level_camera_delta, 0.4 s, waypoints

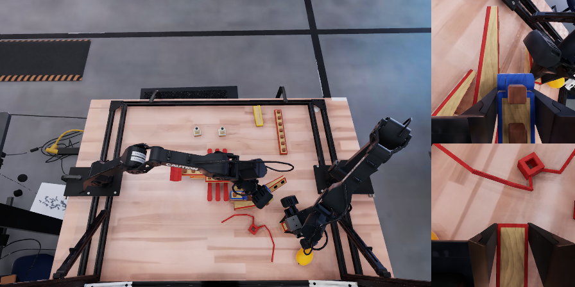R 256 974 115, -47 87 -16, -35 -2 94, 31. L 168 896 218, 65 73 -19, 38 -53 -76, 31. Camera 1024, 0 91 42, 100 0 0

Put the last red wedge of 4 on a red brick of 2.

R477440507550487517469 L500500500500500500469
